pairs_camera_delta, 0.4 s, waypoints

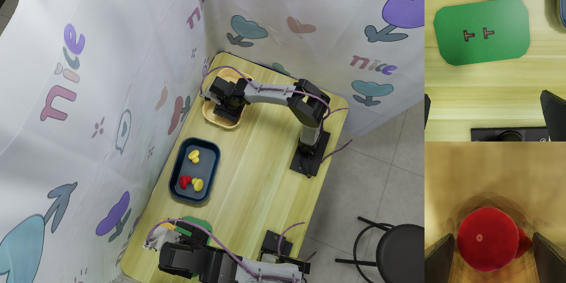R 88 -115 1388, -18 16 97, 38 -90 22, 62. L -75 307 991, -46 3 89, 38 -90 23, 87. Camera 1348, 0 -23 -97

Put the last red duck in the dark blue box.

R: position x=+1 y=+0 z=+5 rotation rx=+0.1 ry=+0.7 rz=+0.0 grip=+1 | L: position x=+0 y=+0 z=+0
